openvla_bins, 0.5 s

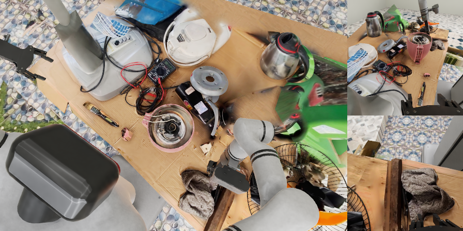R 147 211 839, -16 54 83, -90 -43 11, 28. L -403 -148 735, 68 35 64, -25 94 -24, 59. Camera 960, 0 -25 -97

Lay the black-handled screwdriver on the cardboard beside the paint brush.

146 132 143 129 125 115 109 128 128 128 128 128 128 235
